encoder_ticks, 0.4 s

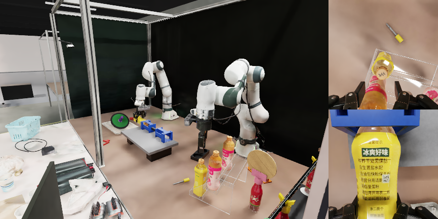R joints -37 20 63 -127 -32 134 -43, 497 -305 142, 6 -7 -100, 100 -1 6, 56. L joints -4 12 14 -101 -3 114 67, 614 625 286, 0 0 -100, -83 -56 0, 54. Camera 1284 1222 755, -56 -78 -28, -82 58 0
1626,2275,2770,599,1684,3569,1559,56,2000,2187,2202,895,2009,3343,2813,54

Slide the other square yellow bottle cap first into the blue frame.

1678,2313,2746,631,1669,3550,1583,17,2000,2187,2202,895,2009,3343,2813,54
